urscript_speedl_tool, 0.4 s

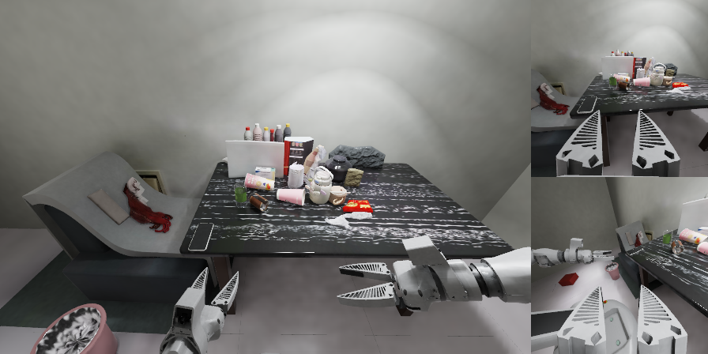R 199 484 263, -85 48 22, 38 25 89, 84. L -126 543 318, 12 34 93, 99 0 -13, 82. Base. Camera 676, 0 54 84, 100 0 0

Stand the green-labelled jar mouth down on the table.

speedl(in_tool([0.000, 0.000, 0.000, 0.00, 0.00, 0.00]), a=5) # right
rq_move(72) # right
speedl(in_tool([0.000, 0.000, 0.000, 0.00, 0.00, 0.00]), a=5) # left
rq_move(77) # left
set_base([0.048, 0.007, -0.005])
